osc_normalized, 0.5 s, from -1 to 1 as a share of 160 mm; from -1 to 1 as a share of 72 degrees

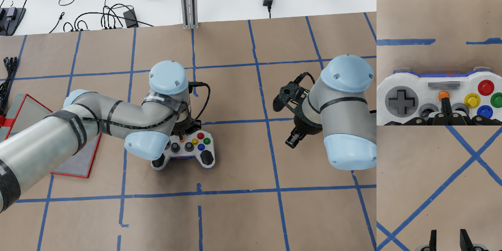R 435 -282 122, 0 0 -100, 71 -70 0, 30. L 476 42 88, 0 0 -100, 0 -100 0, 0. Camera 171 -12 823, 42 4 -91, -3 -100 -6

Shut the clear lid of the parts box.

[0.000, 0.000, 0.000, 0.000, 0.000, 0.000, 0.31, 0.000, 0.000, 0.124, 0.000, 0.001, -0.001, -0.03]
